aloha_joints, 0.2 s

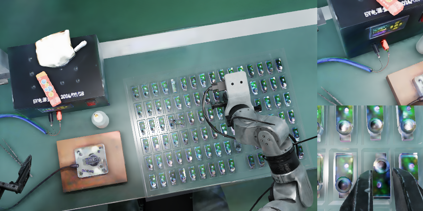R joints -21 -39 1 -15 83 70 -47, 305 -200 20, 58 1 -81, 1 -100 0, 12. L joints 24 80 79 -23 -70 82 -41, 228 278 225, 73 -34 -59, -38 -92 5, 82. Camera 142 -1 1101, 15 -3 -99, -17 -99 0
[0.420, 1.390, 1.378, -0.405, -1.219, 1.424, -0.712, 1.00, -0.368, -0.675, 0.015, -0.254, 1.452, 1.230, -0.816, 0.14]

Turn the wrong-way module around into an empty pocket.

[0.420, 1.390, 1.378, -0.405, -1.219, 1.424, -0.712, 1.00, -0.390, -0.687, -0.015, -0.258, 1.555, 1.273, -0.889, 0.00]
